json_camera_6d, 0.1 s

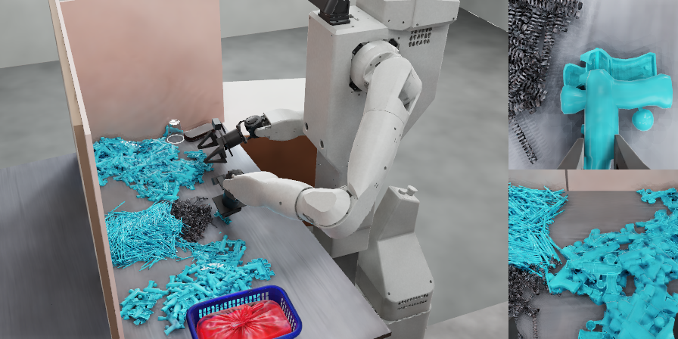R -181 -58 2136, -89 46 -4, -32 -55 77, 89. L -97 151 2015, -21 53 82, 87 -29 41, 17. Camera 1298, 0 -83 -56
{"right": {"position": [-0.181, -0.058, 2.136], "rotation": [-0.330, -0.697, -0.637, -0.322, -0.551, 0.770], "gripper": 0.089}, "left": {"position": [-0.097, 0.151, 2.015], "rotation": [-0.456, -0.796, 0.399, 0.866, -0.293, 0.406], "gripper": 0.017}}

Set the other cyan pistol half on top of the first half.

{"right": {"position": [-0.182, -0.060, 2.135], "rotation": [-0.330, -0.697, -0.637, -0.322, -0.551, 0.770], "gripper": 0.089}, "left": {"position": [-0.103, 0.148, 2.014], "rotation": [-0.454, -0.799, 0.395, 0.864, -0.288, 0.413], "gripper": 0.011}}
